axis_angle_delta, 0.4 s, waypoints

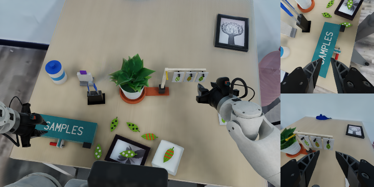R 465 -214 182, 74 30 -60, 33 -94 -6, 45. L 253 366 114, 20 -29 -94, -96 -26 -12, 24. Camera 20 -25 988, 43 6 -90, 13 -99 0

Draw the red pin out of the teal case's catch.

right position: 0.0 0.0 0.0; rotation: -0.93 0.00 0.37 0.1; gripper: 4.4
left position: -1.4 -0.4 -2.2; rotation: 0.22 0.41 -0.89 7.5; gripper: 2.4
